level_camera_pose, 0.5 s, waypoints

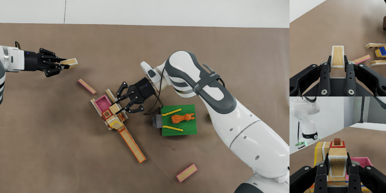R -95 719 60, -82 8 -57, -56 4 82, 32. L -323 772 255, 71 69 15, 44 -27 -85, 32. Camera 864, 2 99 15, 100 -2 0
R476680265418508443444504582032 L419693314571569515544473415032

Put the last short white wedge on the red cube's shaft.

R476680265418508443444504582000 L424681301568571519567451445000
